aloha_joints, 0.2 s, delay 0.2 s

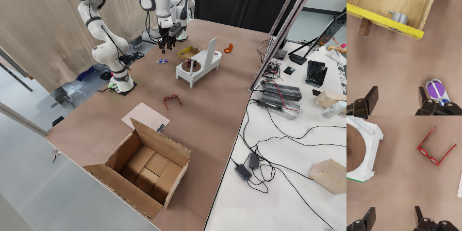R joints -18 -44 40 -140 28 102 6, 322 -325 342, 0 0 -100, 2 -100 0, 63. L joints -46 4 -29 -142 6 144 -84, 137 73 126, 3 0 -100, 10 -100 0, 63. Camera 853 -1111 864, -31 50 -81, 86 51 -2
[-0.796, 0.069, -0.502, -2.473, 0.112, 2.515, -1.472, 0.71, -0.316, -0.768, 0.704, -2.436, 0.484, 1.780, 0.104, 0.71]

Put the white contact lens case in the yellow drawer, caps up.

[-1.027, 0.394, -0.444, -2.151, 0.263, 2.467, -2.147, 0.70, -0.316, -0.768, 0.704, -2.436, 0.484, 1.780, 0.104, 0.71]
